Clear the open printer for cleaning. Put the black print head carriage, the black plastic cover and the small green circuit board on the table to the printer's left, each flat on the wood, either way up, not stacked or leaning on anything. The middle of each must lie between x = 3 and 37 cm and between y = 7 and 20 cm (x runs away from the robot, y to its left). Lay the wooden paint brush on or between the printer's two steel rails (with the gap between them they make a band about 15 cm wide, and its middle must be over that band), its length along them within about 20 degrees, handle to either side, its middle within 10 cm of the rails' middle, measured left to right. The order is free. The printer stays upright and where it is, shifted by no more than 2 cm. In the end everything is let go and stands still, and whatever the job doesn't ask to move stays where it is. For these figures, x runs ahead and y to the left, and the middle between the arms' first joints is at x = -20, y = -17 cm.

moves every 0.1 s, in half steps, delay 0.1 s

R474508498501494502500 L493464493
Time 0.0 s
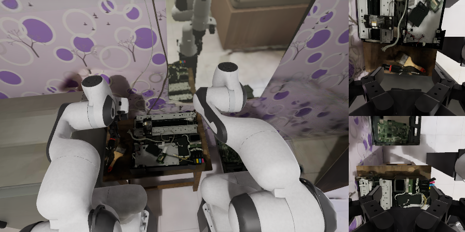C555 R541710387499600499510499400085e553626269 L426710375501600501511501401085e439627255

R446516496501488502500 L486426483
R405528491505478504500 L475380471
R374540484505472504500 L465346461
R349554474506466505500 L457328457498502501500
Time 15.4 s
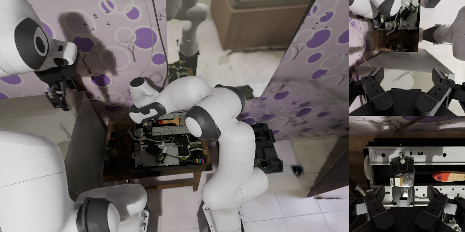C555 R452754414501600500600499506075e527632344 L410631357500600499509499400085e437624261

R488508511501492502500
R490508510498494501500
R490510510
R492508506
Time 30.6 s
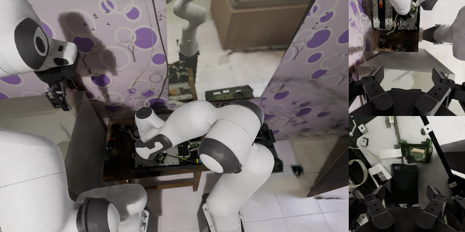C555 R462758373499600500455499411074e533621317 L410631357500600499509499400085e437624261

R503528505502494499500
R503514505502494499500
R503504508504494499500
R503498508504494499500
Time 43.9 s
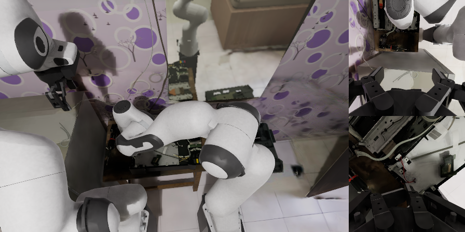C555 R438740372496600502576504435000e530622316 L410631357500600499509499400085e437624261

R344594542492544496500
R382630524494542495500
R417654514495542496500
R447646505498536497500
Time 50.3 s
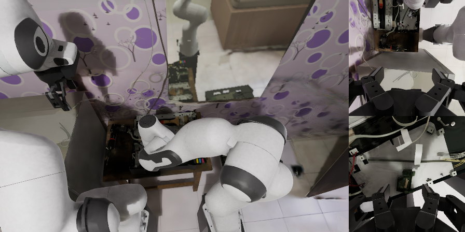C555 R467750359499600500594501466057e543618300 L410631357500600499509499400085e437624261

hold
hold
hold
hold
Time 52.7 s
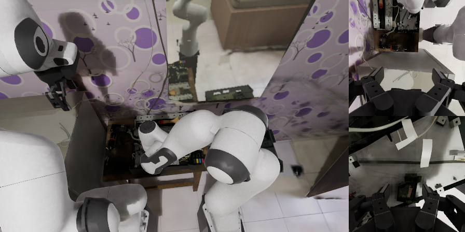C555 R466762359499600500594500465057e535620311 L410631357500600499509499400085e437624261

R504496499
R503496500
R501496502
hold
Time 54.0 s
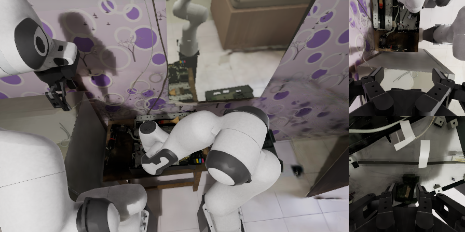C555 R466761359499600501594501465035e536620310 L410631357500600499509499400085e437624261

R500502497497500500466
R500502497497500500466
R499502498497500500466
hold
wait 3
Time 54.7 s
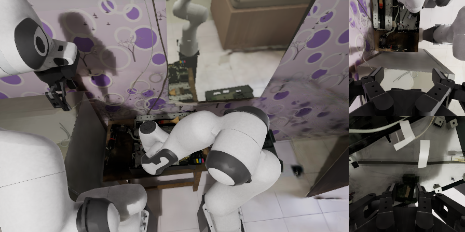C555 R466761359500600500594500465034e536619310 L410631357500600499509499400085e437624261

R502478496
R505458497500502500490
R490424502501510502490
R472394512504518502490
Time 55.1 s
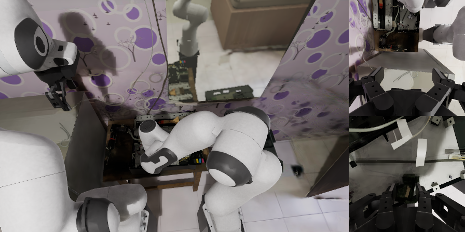C555 R467760358501600498593499463034e537619308 L410631357500600499509499400085e437624261

R426392530505528504490
R387404545507538503490
R354440557504544502490
R335474568502546499490
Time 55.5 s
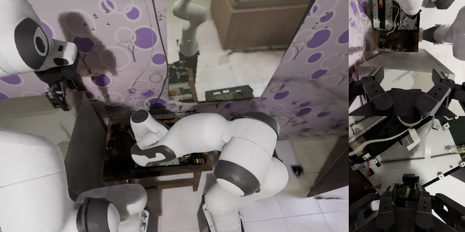C555 R457745362499600500588501452034e539619305 L410631357500600499509499400085e437624261

R324506577499546498490
R316526583498548497490
R324560580498548497490
R331586575498548497490
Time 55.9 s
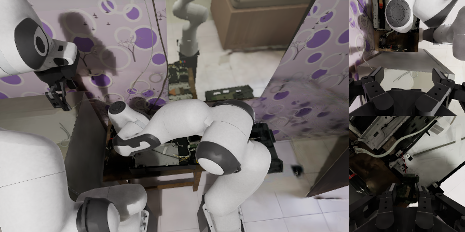C555 R435742371499600501575502434034e528623319 L410631357500600499509499400085e437624261

R367626557499548498490
R401652543500546497490
R438650529502540499490
R458636520506536501490
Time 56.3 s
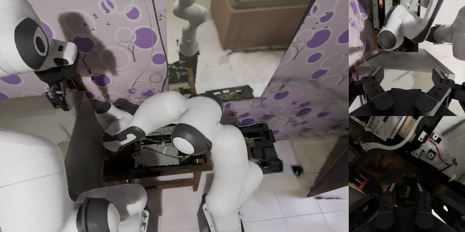C555 R419758378501600498558498419034e513635336 L410631357500600499509499400085e437624261

R470602516507524503490
R478574513508514504490
R479548512508508504490
R481534511508506504490
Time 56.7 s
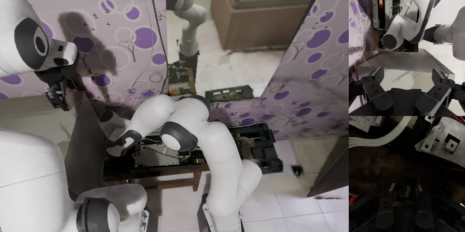C555 R417775378501600496549496413034e505643342 L410631357500600499509499400085e437624261

R483524510510504503490
R484520509510502503490
R484514509510502503490
R484510509508502504490
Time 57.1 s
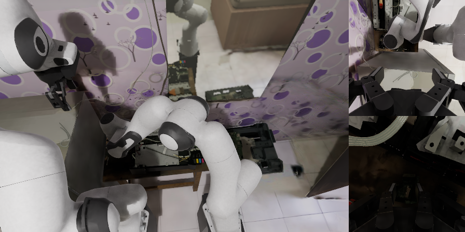C555 R418778378502600496548496412034e503645343 L410631357500600499509499400085e437624261

R483506510508502504490
R483504510508502504490
R483504510508502504490
R484504509508502504490
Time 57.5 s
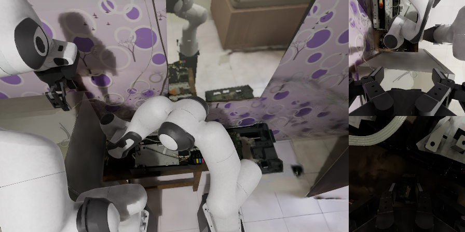C555 R417779378502600497548496412034e503646343 L410631357500600499509499400085e437624261

R487504506508502504490
R491504504
R496502501
hold
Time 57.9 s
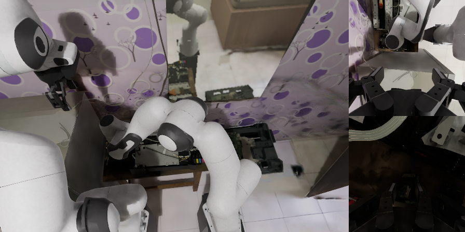C555 R415779379500600500547500412034e502646343 L410631357500600499509499400085e437624261

hold
hold
hold
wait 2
R502498499500500500514
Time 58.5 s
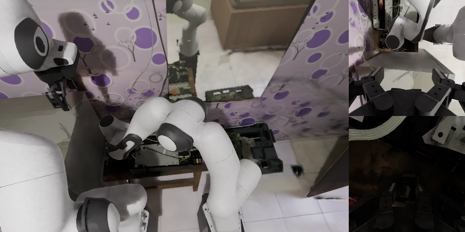C555 R415780379500600501547501412034e502646343 L410631357500600499509499400085e437624261

R502498499500500500514
R502498499500500500514
R502498499500500500508
hold
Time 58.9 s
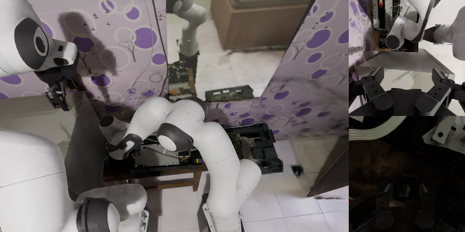C555 R415780379500600501547501412048e502646343 L410631357500600499509499400085e437624261

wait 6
R506480498
R509462496
R511432495
R514410492
R520386491
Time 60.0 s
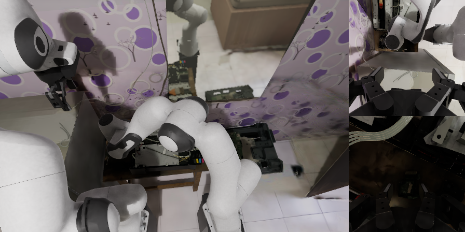C555 R414775380498600502547503412048e504644341 L410631357500600499509499400085e437624261

R527370490495500496500
R537372491493498497500
R547380494493496497500
R548404495493496497500
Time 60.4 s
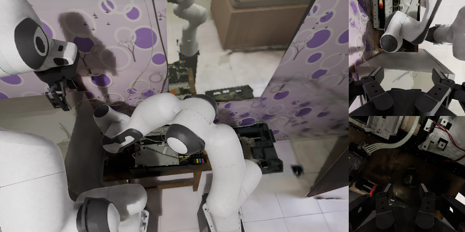C555 R415757381498600503546504411048e510636336 L410631357500600499509499400085e437624261

R545424498493496497500
R534456493490496497500
R524480488490494497500
R516498484492494499500
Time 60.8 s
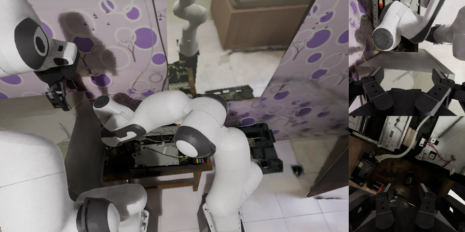C555 R420745383499600504545504411048e516631332 L410631357500600499509499400085e437624261

R510504483492494499500
R510504483492494499500
R507502485492494499500
R508500490493496500500
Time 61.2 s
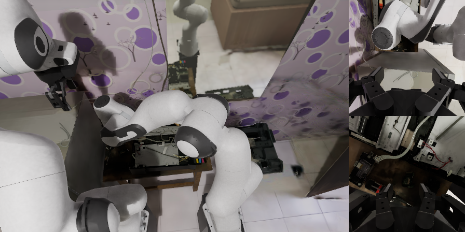C555 R421745382499600503546503411048e517630332 L410631357500600499509499400085e437624261

R505498494
R503498498
hold
hold
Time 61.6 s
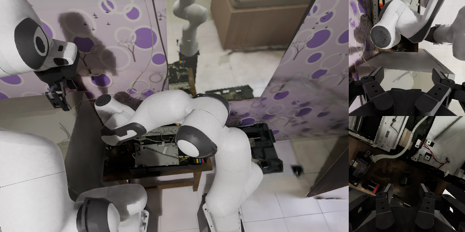C555 R422745381499600500547500412048e517630332 L410631357500600499509499400085e437624261

hold
hold
hold
hold
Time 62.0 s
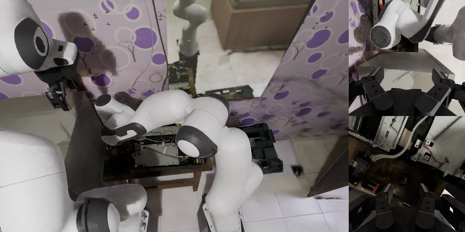C555 R422745381499600500547500412048e517630332 L410631357500600499509499400085e437624261

hold
hold
hold
hold
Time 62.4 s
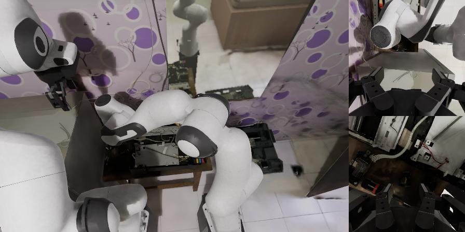C555 R422745381499600500547500412048e517630332 L410631357500600499509499400085e437624261

hold
hold
hold
hold
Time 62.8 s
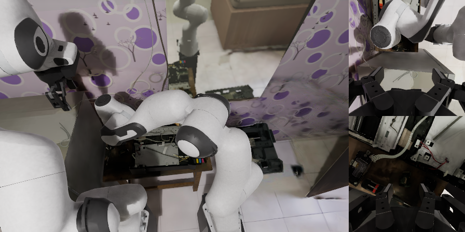C555 R422745381499600500547500412048e517630332 L410631357500600499509499400085e437624261

done
